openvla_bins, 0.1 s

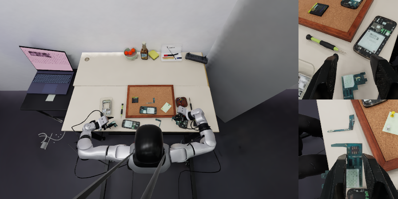R 188 133 947, -74 25 63, 26 -75 61, 20. L -257 151 940, 73 -16 67, 45 84 -29, 41. Camera 1002, -1 -44 -90

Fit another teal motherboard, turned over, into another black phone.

134 130 132 131 134 123 49 123 131 132 122 123 127 128
